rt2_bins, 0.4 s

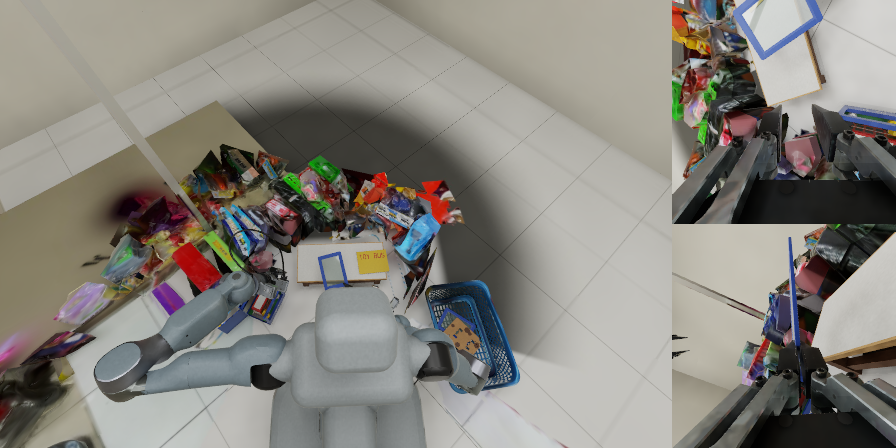R 359 -14 220, 65 76 1, 36 -30 -88, 4. L 344 232 409, 41 -34 -85, -81 29 -51, 28. Camera -85 35 1647, 47 -1 -88, -3 -100 -1

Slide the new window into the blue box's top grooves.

0 122 137 141 107 103 137 255 106 141 134 123 126 135 183
